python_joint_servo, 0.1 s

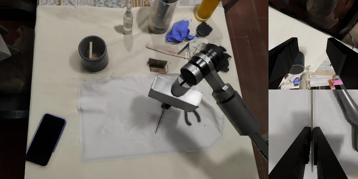R joints 155 -93 -102 -54 25 108 63, 430 -123 18, 0 -1 -100, -42 -91 1, 6. L joints 18 86 -91 -65 -16 118 -142, 584 338 208, 25 -3 -97, 88 43 21, 51. Camera 265 49 770, 28 -8 -96, -7 -100 6
right.servo_j([2.705, -1.619, -1.780, -0.934, 0.443, 1.886, 1.100])
right.gripper.move(0.006)
left.servo_j([0.306, 1.495, -1.587, -1.134, -0.272, 2.055, -2.479])
left.gripper.move(0.051)

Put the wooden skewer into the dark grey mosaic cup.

right.servo_j([2.701, -1.621, -1.777, -0.937, 0.439, 1.887, 1.099])
right.gripper.move(0.000)
left.gripper.move(0.050)
